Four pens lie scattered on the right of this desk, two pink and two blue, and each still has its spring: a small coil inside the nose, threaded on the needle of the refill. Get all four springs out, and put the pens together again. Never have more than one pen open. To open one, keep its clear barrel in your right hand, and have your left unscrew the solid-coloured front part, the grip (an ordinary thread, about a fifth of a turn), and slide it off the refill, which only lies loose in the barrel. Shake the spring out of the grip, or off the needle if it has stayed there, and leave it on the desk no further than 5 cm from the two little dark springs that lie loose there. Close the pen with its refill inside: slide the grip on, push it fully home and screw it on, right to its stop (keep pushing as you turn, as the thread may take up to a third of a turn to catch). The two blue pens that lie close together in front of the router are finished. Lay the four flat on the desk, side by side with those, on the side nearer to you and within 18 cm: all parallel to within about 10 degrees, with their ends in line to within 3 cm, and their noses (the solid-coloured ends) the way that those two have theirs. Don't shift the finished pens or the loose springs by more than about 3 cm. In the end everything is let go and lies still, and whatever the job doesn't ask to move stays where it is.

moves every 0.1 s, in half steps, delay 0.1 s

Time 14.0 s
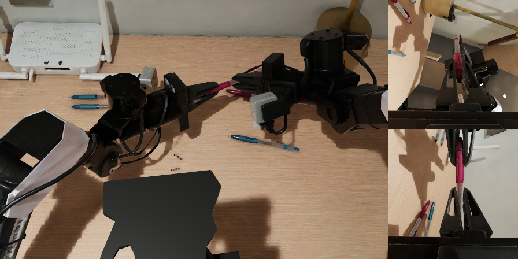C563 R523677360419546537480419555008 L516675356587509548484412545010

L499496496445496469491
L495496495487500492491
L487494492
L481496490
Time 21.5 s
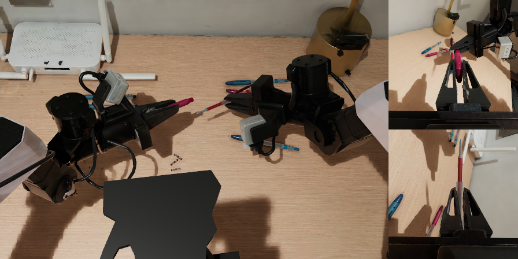C563 R521688357420547537478419554008 L497673346588508547546460421010

R512466518
R509470511 L504500502
R505474505500500502493 L506500503
R503476504 L506500503
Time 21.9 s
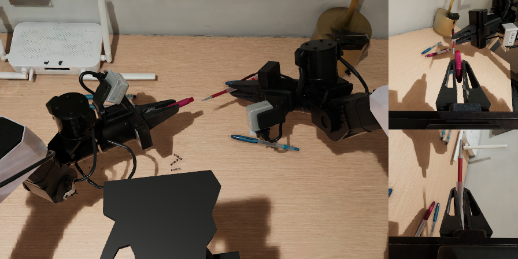C563 R522681359420546537479419554008 L498672346588508548546460421010

R503480504 L506502503
R502484502 L506504503
R502484502 L506504503
R502484500 L506504503
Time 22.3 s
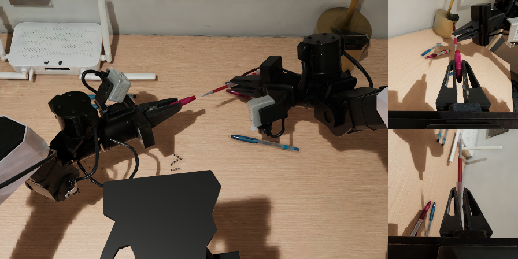C563 R522678360419546537479419554008 L498672346588508548546460421010

R502490500 L508504503
R502496500 L509504505
L508504503
L504504501
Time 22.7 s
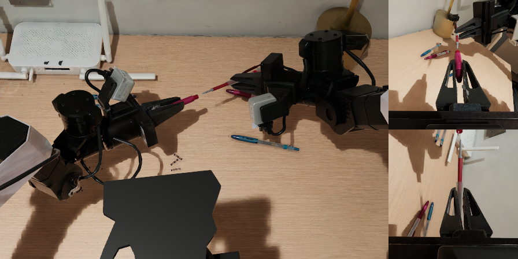C563 R522677360419546538479418554008 L500673347588508548546460421010

hold
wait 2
L504500502
L507498505
L517498510
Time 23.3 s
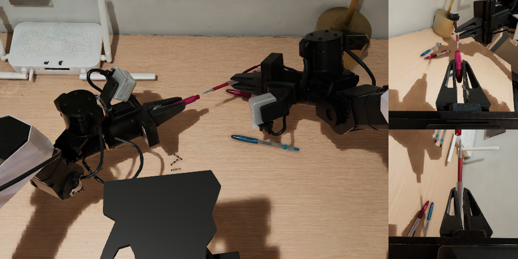C563 R522677360419546538479418554008 L500673347588508548547460421010

L523500513
L519504508
L517506506
L517504506
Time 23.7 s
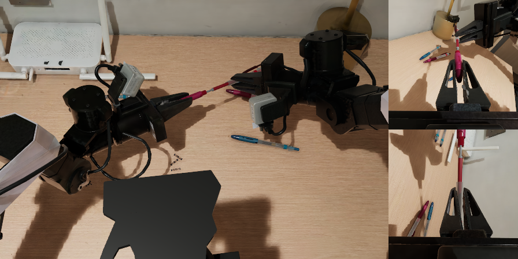C563 R523677360419545538479418554008 L504673349588508548547461421010

L517504508
L515504506
L511504505
L512502503
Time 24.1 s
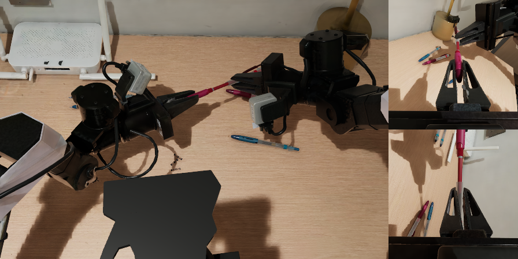C563 R523677360419545538479418554008 L506673351588508548547461421010

L513502506
L511502505
L506502503
L502502500
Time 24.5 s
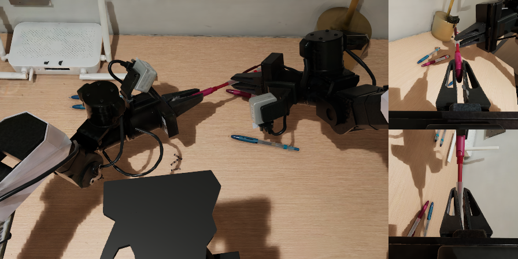C563 R523677360419545538479418554008 L508673352588508547546461421010

hold
hold
R500500500494502503493 L504500502
R500500500487506506493 L506498503
R500500502504498499493 L506500503
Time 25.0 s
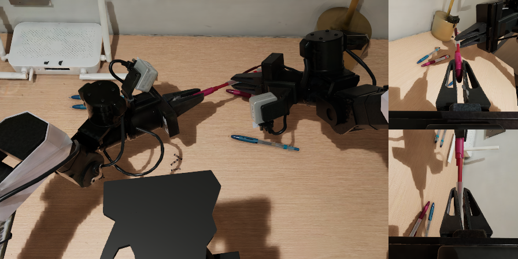C563 R523677360419545537482421558008 L509673352588508548547460421010

R500498502524488489493 L504500502
R500498500504498499493 L504500502
R498498502478512511493
R500500502496502501493 L504500502
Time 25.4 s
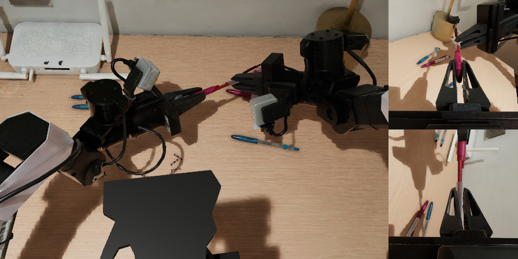C563 R523676360419545537480419555008 L509673352588508547546460421010

R500498500524488489493 L504502502
R500498502504498497493 L504504501
R498500500477512509493 L502502500
R498500500496504503493 L504502502
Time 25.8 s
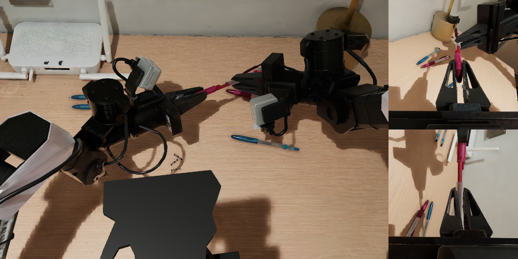C563 R523677360419546537482421558008 L510673353588508547547460421010

R498498502521488491493 L504500502
R498500500513494496493 L506502503
R498500498494504503493 L508500501
R496500498494502503493 L508500501
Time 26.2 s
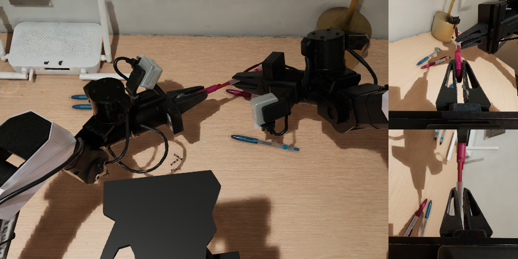C563 R523676361420545538478418552008 L510673353587508548547460421010

R495502495 L506502497
R495500495 L504502497
R493498495 L504502497
R493498495 L504502497
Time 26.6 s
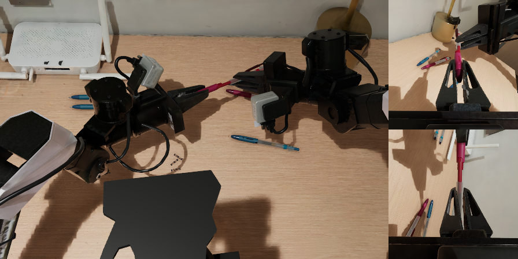C563 R524677361420546538479418554008 L510673354587508548547460421010

R493498495 L504500497
R493498495 L504500499
R493498495
R493500495
R495500495
R494498497
R495498495
R495498495
R495500495494502503493 L499500496
R495500495487506506493 L495500493
R495500495504496499493 L495500493
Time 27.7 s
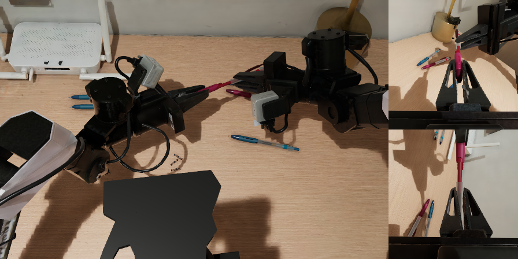C563 R523677360420546538482421559008 L510673353587508548547460421010

R496500498523486491493 L499500496
R498498500504496501493
R498500498476512511493 L498498500
R498500498496502503493
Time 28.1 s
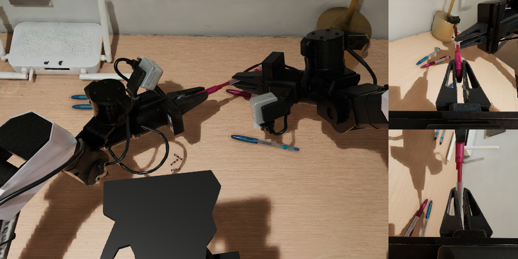C563 R523677360420546538482421559008 L510673353587508548547460421010

R498498498523486491493
R498498498506496499493 L498500498
R498500498476512511493 L498498500
R500500498494502501493
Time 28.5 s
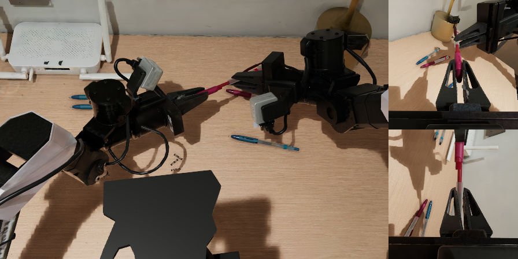C563 R523677360419546538482421558008 L510673353588508548547460421010

R500500498524486489493 L500500500
R500500498506498499493
R500500498476514511493
R500500498496502501493 L500498500
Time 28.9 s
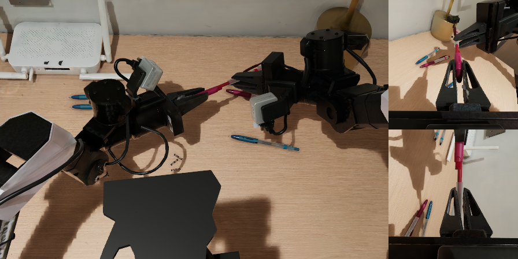C563 R523677360419546538482421558008 L510673353588508548547460421010

R500498500524486489493
R500498500504498499493
R500500498476512511493 L500498500
R500500498496502501493
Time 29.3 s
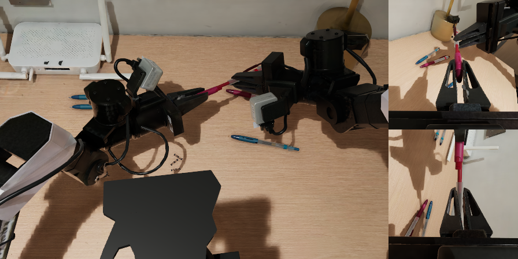C563 R523677360419546538480419555008 L510673352588508548547460421010

R500500498524488489493 L500498500
R500500498504498499493
R500500498476512511493 L500498500
R500500498496502501493 L500498498
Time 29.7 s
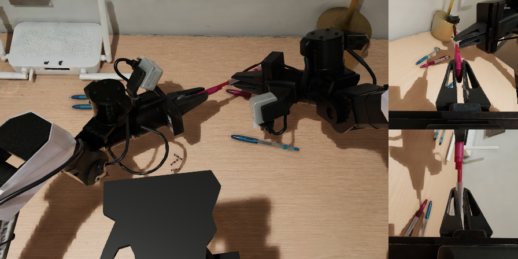C563 R523677360420546538482420558008 L510673353587508548547460421010

R500500500523486491493
R500500498506496499493
R500502498479512509493
R500502498487506504493 L504500501
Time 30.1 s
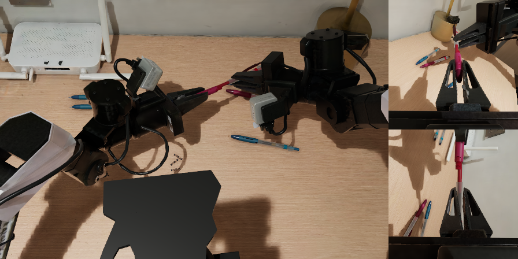C563 R523676360419545538482420557008 L510673352587508548547460421010

R500500498506496497493 L508500501
R500500500508496497493 L508502501
L506500501
L504500499
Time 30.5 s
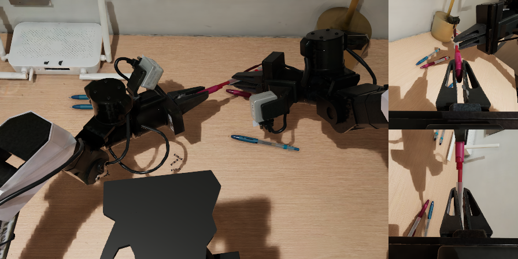C563 R523676361420546539480419555008 L510673353587508548547460421010

R499500496 L504502499
R499500496 L504502499
L504502499
L504502499
L504502499
L504502499
L504502499
L504502499
L504502499
R499500496 L504500499
R499500496494502503493 L501500496
R499500496487504504493 L499500496
R499500496504496499493 L499500496
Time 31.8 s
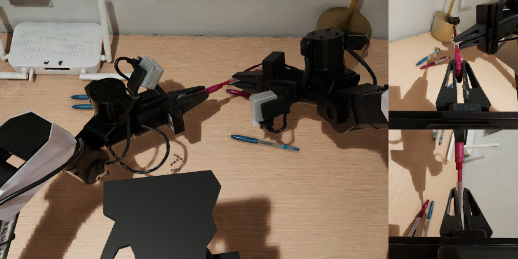C563 R523677360420546538482420558008 L510673353587508548547460421010

R498500498521486491493
R498498500502498500493
R500500498476512511493
R500500498496502503493
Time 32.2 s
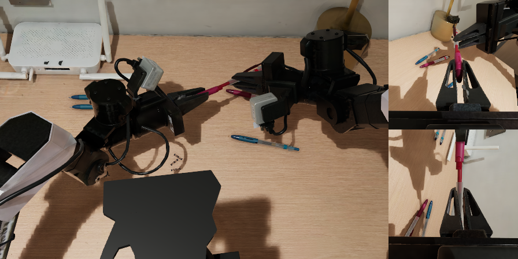C563 R523677360420546538482420558008 L510673352587508548547460421010

R500500500521488491493
R500500500504498499493 L498502500
R500500498476512511493 L498502502
R500500498494502501493
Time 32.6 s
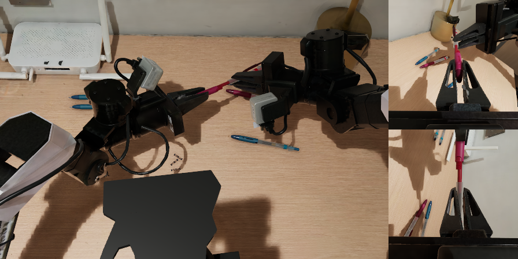C563 R523677360419545538482420558008 L510673352587508548547460421010

R500500500522488489493
R500500500504498499493
R500500500476514511493
R500500500496502501493
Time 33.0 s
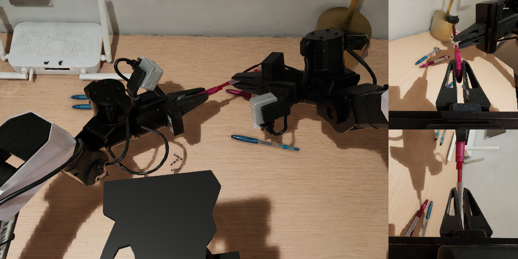C563 R523677360419546538482421558008 L510673352588508547546460421010

R500500500524488489493
R500500500504498499493 L500502502
R500500500476514511493
R500500500494504503493
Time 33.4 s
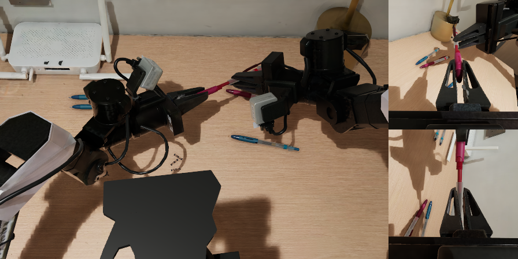C563 R523677360419546538482420558008 L510673353588508548546460421010

R500500498519488490493
R500500498511494495493 L504504501
R500500498494504503493 L506502503
R500500498492504503493 L504500502
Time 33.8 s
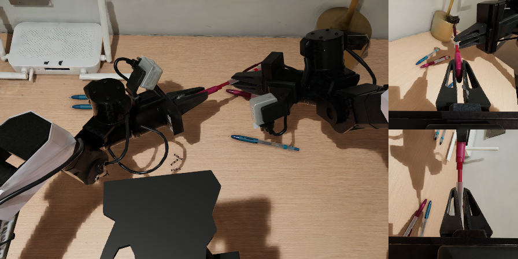C563 R523677361420546538479418553008 L510673353588508548547460421010

L504500501
hold
hold
hold
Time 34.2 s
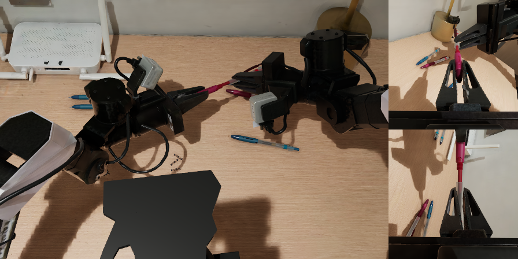C563 R523677361420546538479418554008 L510673353588508548547460421010

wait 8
R498498498493502505493 L500498498
R498498498487506506493 L498498498
R498498498504496499493
R498498500523486491493
R498498500504498501493
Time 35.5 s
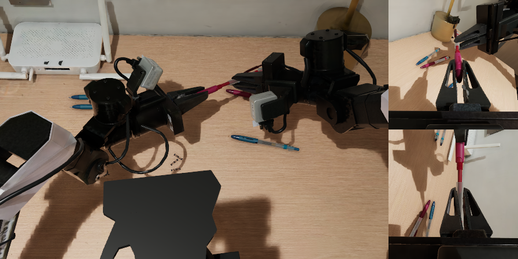C563 R523677360419546537477417551008 L510674353588508547547460421010

R500500500476514511493
R515502512496508499493 L496500503
R518502514526494487493 L496502503
R518502514507506495493 L496502501
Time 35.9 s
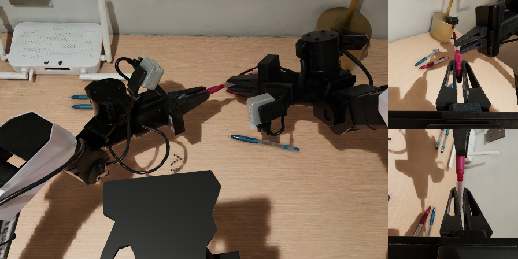C563 R520676358417544534476417551008 L511673352588508547546460421010

R518504514477520507493 L496500501
R518502514496510498493 L496500503
R518502516526496487493 L496502503
R518502516507506495493 L498502504
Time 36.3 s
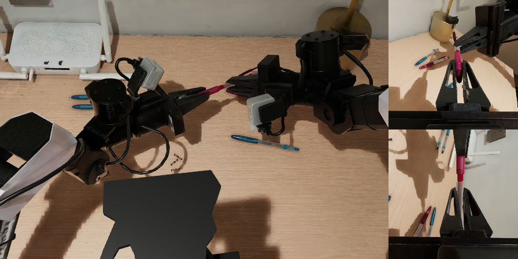C563 R520676358417544534476417551008 L511673352588508547546460421010

R518504514479520507493 L498500504
R518504514496510499493 L498502502
R518502514524496487493 L498502502
R518502514507504495493
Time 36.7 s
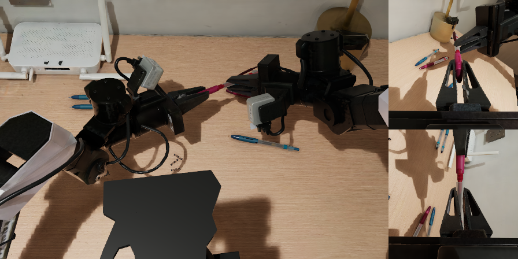C563 R520676358417544534477417551008 L511673352588508547546460421010

R518502514481520506493 L498502504
R518504514490514501493 L499502504
R518502516509504493493 L503502504
R516502514511504493493 L504504502
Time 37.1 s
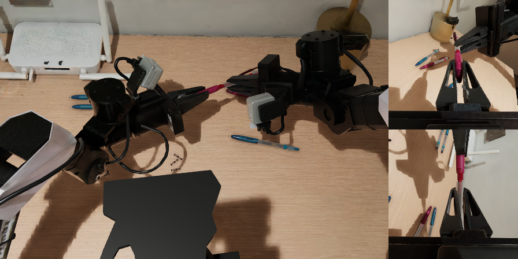C563 R521676358418545535479419555008 L511673353588508547546460421010

R517502512504506497493 L504502502
R517502512502506498493
R517504512500506498493
R517504512500506498493 L502504500
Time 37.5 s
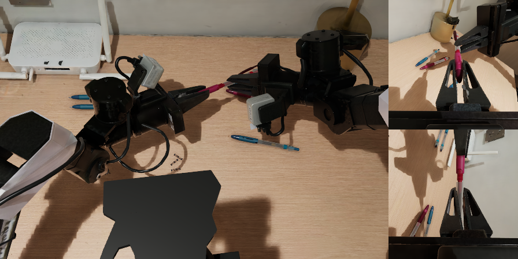C563 R521676359418545535479419554008 L511673353588508547546460421010

R517504512500506498493 L502504500
R515502510500506498493
R511502507
R507502505
R504500502
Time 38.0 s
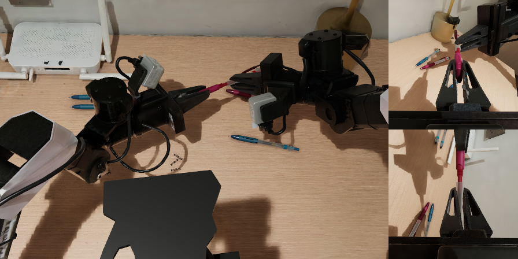C563 R522677360419545537480419555008 L511673353588508547546460421010

hold
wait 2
L510500503
L517502506
L523502509
